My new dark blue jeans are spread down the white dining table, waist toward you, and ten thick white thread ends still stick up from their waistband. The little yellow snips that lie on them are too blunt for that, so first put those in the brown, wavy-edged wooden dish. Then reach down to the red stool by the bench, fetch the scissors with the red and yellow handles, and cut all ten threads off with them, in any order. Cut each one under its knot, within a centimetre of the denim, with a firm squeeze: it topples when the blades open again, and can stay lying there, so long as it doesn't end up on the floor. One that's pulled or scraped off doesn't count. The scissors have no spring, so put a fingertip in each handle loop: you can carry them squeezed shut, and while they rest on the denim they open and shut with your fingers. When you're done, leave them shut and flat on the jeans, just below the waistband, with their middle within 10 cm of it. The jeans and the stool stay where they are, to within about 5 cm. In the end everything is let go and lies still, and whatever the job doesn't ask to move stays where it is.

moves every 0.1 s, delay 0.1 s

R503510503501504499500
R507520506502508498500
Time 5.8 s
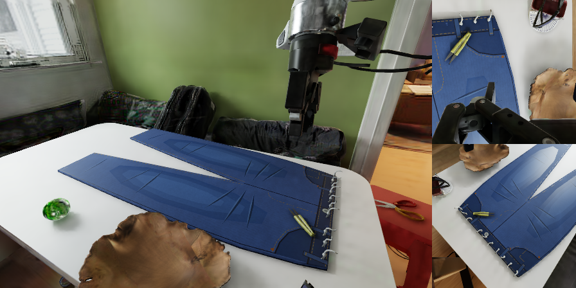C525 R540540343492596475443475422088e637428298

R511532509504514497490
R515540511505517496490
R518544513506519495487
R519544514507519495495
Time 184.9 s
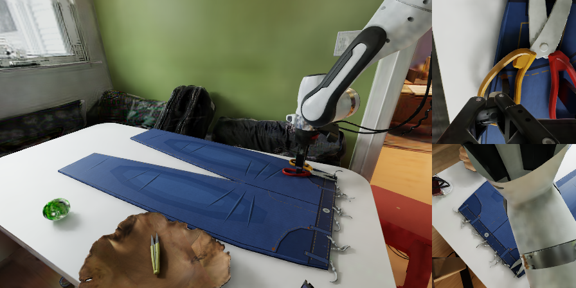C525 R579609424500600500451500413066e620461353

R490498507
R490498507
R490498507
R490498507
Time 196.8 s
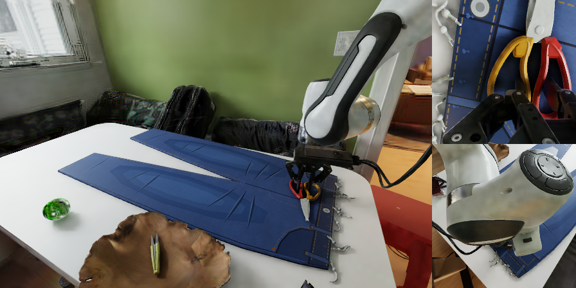C525 R571608392500600501404500527029e607451334

hold
hold
hold
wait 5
R500490500
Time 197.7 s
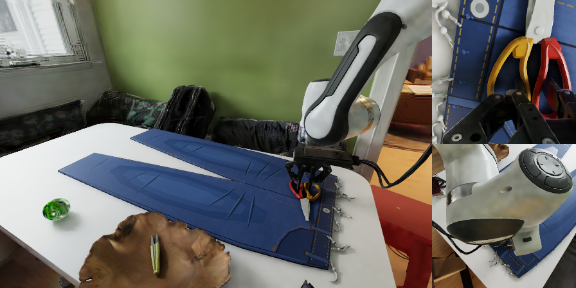C525 R571608392500600501404500527029e607451333

R500480500
R494468503500499500511
R488457505500499501511
R477446510500500501532
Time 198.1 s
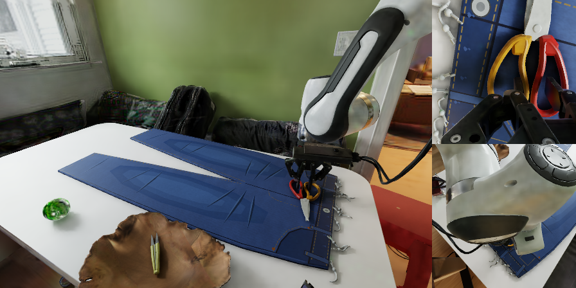C525 R570605393501600500404501527037e608450332

R470438513500500501524
R465434516500500501540
R462434517500500501536
R474453512500500500527
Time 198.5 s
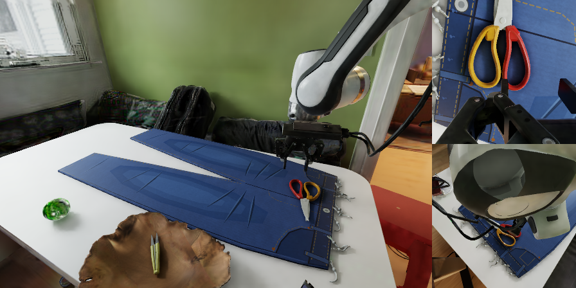C525 R559586398500600500404500527070e612444326

R486472507500500500517
R497490503500499499508
R502498501
R502500500
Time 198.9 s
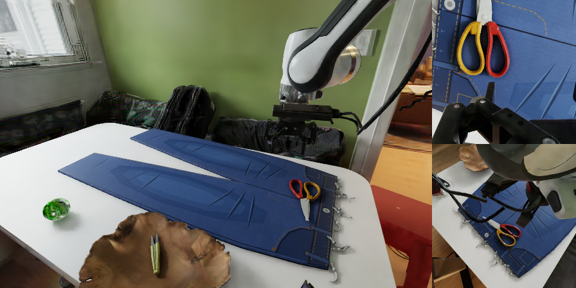C525 R556579399500600500404500527088e613442324

hold
hold
hold
hold
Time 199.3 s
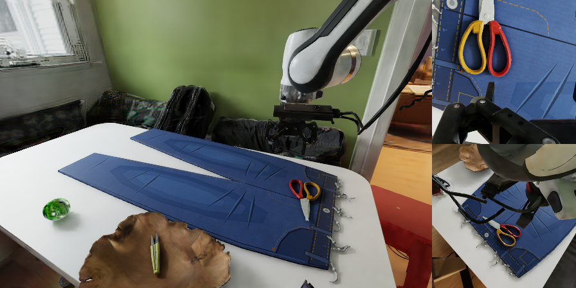C525 R556579399501600500404501526088e613442324

hold
hold
hold
hold
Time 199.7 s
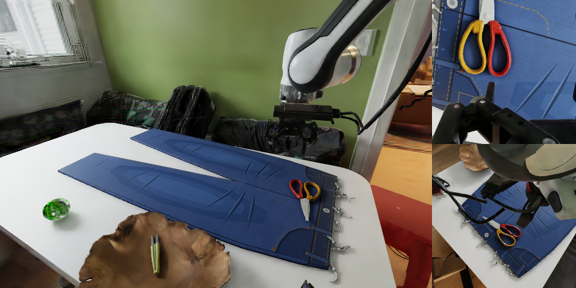C525 R556579399501600500404501526088e613442324

hold
hold
hold
hold
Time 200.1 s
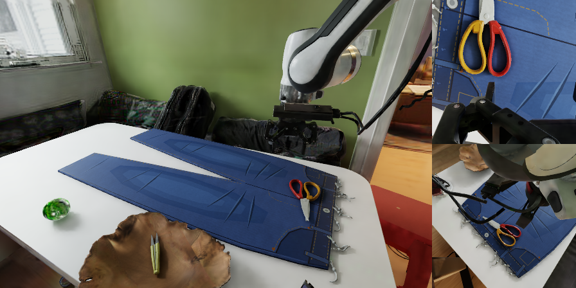C525 R556579399501600500403501526088e613442324

hold
hold
hold
hold
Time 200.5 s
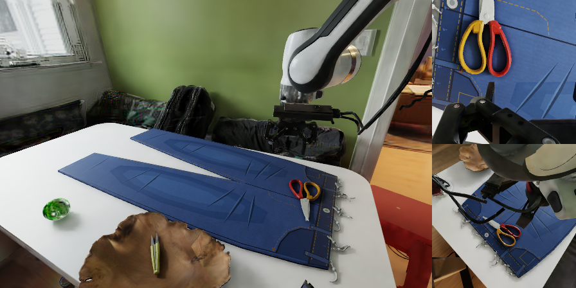C525 R556579399501600500404501526088e613442324

done
